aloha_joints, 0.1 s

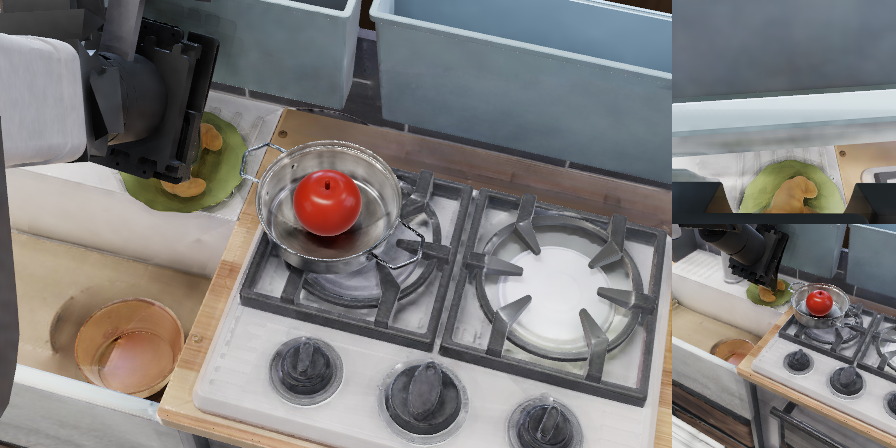R joints 20 106 56 3 18 18, 413 113 13, 71 -6 -70, -8 -100 0, 30. Camera 5 -132 595, 54 15 -83, 28 -96 0
[0.358, 1.846, 0.973, 0.048, 0.310, 0.315, 0.41]

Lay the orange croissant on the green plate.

[0.357, 1.845, 0.978, 0.045, 0.306, 0.313, 0.22]
